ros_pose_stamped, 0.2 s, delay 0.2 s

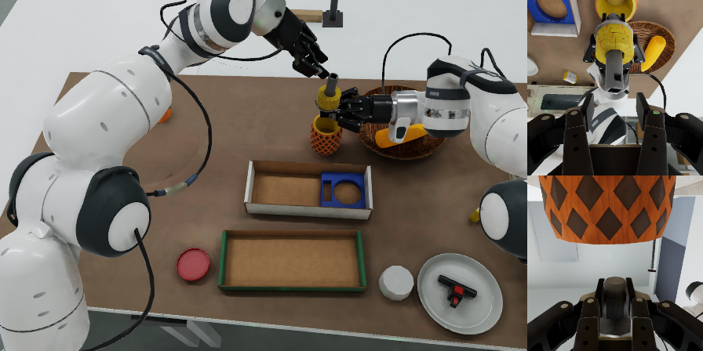R 679 -29 166, -5 100 0, -100 -5 0, 26. L 681 -15 311, 3 -66 -75, 100 6 -1, 49. Camera -4 16 949, 52 10 -85, 10 -99 -6
right_pose: {position: {x: 0.6790, y: -0.0292, z: 0.1660}, orientation: {x: -0.511, y: 0.487, z: 0.515, w: 0.486}}
right_gripper: {position: 0.0255}
left_pose: {position: {x: 0.6814, y: -0.0151, z: 0.3111}, orientation: {x: 0.643, y: 0.681, z: -0.243, w: 0.253}}
left_gripper: {position: 0.0486}

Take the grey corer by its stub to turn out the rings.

right_gripper: {position: 0.0000}
left_pose: {position: {x: 0.6060, y: -0.0101, z: 0.3190}, orientation: {x: 0.648, y: 0.678, z: -0.238, w: 0.252}}
left_gripper: {position: 0.0482}
